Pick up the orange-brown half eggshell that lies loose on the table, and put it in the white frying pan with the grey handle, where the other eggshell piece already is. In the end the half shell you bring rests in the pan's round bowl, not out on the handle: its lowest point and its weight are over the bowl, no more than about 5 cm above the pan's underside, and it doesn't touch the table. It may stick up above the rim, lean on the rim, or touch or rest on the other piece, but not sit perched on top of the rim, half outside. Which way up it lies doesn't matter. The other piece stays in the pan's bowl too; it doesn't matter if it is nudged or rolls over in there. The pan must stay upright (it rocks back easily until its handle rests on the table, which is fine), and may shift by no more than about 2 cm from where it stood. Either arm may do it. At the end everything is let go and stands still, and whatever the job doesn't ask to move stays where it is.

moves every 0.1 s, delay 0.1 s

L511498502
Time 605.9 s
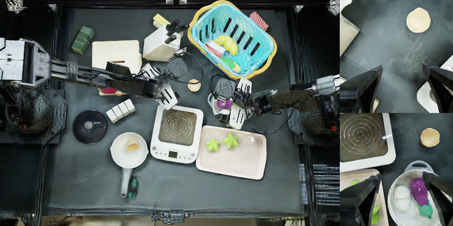C576 R537742317442580517530502595062 L501752335538588530558503418063

L522496504499501500500
L539494507
L549495510498501497500
L546505513
L540511515
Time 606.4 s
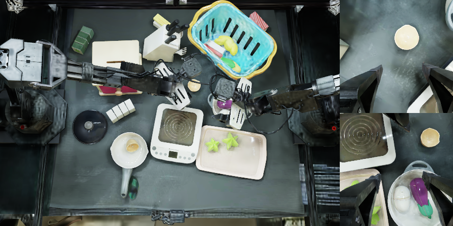C576 R537742317442580517530502595062 L511753336537589528555503417063

L529515514
L523514512
L517510511
L514505509
L511499508
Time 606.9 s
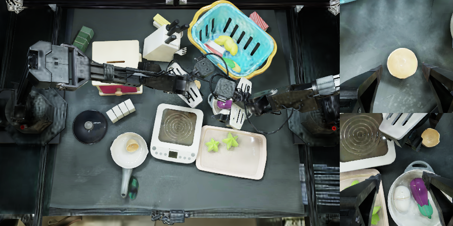C576 R537742317442580517530502595062 L521762339537589527555502417063

L509495506
L506495505
L505495505
L505495505
L505495506
L504495505
L504495505
L505495505
L505495505
L504496505
L504496505
L504495506
L504495505
L505495505
L504496505
L505495505
L504495506
L505492507
L507488507
L506489507500500499494
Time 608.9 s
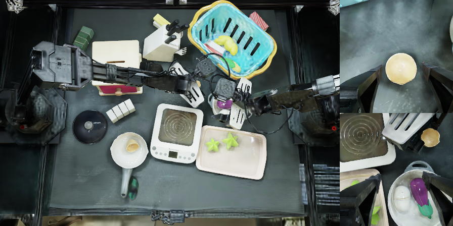C576 R537742317442580517530502595062 L522763340538589527555502417063

L507489507500500498494
L506491506500499498488
L506491505500499497488
L506492505500499497488
L506491505500499497488
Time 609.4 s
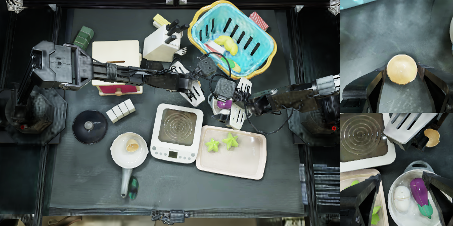C576 R537742317442580517530502595062 L523762340537589526555502416046

L505492505500499498488
L505491505501499497488
L505492505501499498488
L505492504500499498494
L505492503500499498494
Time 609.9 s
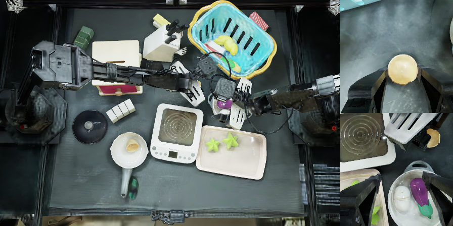C576 R537742317442580517530502595062 L523762340537589527555502416039

L501483504500499497494
L497473502500499497504
L481461500
L469448498500499496500
L457445489500500496500
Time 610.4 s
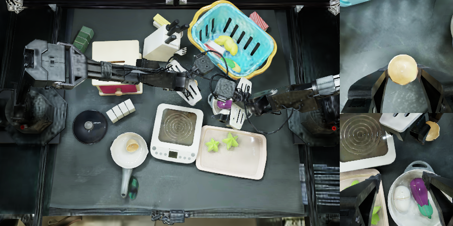C576 R537742317442580517530502595062 L520759340536590526555502417039

L450447482500501497500
L451452466500503499500
L455456453499505500500
L456468444498507501500
L455477441497508502500
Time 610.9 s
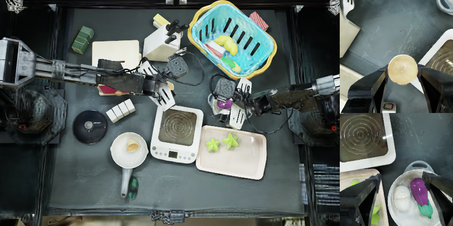C576 R537742317442580517530502595062 L497739328536590525552503415039

L453488442497508503500
L451494443497508503500
L450499444497507504500
L450502445497507503500
L453507449498507503500
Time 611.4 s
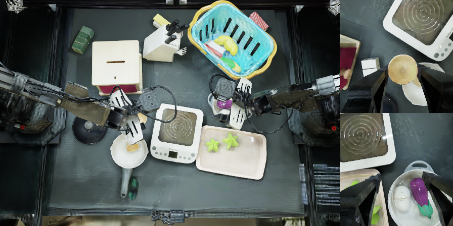C576 R537742317442580517530502595062 L479736305534592518542502409039

L457510454498506503500
L466513464499504502500
L473514471499503501500
L483513480
L490511487
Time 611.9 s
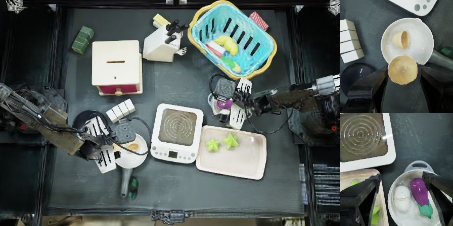C576 R537742317442580517530502595062 L460741284531594512534501406039

L495508495
L498505498
L500503500
L500503501
L500502500
